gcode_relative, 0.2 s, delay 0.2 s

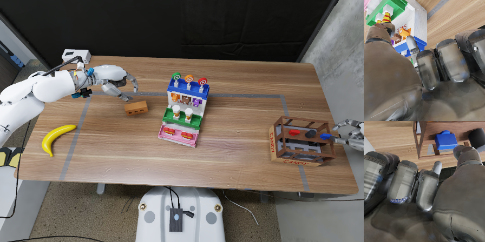R 456 -570 187, 28 41 -87, -83 56 0, 27, tips -62 -146 229, -60 -183 230, -28 -145 132, -7 -147 129, 13 -153 122. L 591 189 234, -11 -32 -94, 95 -33 1, 25, tips -66 150 217, -66 183 218, -33 152 123, -12 153 120, 8 159 113. Camera 157 1 848, 46 0 -89, 1 -100 0

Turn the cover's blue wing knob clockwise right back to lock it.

T1 G91 G1 X1.2 Y2.7 Z-10.9 A0.0 B0.0 C0.0 S26.3
T2 G91 G1 X0.0 Y0.0 Z0.0 A0.0 B0.0 C0.0 S26.9
